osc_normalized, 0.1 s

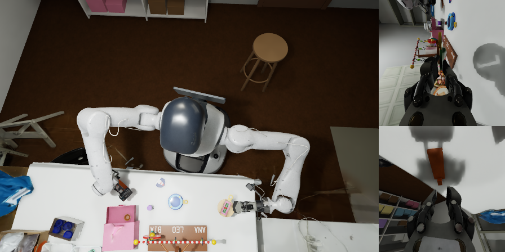R 363 -369 70, -4 -17 -98, 88 -48 5, 24. L 318 324 132, 31 -93 -19, -10 16 -98, 6. Camera 328 77 1340, -31 -8 -95, -25 97 0

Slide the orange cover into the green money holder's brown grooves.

[-0.014, -0.007, -0.011, -0.008, 0.009, 0.022, 0.59, 0.000, 0.000, 0.000, 0.000, 0.000, 0.000, 1.00]
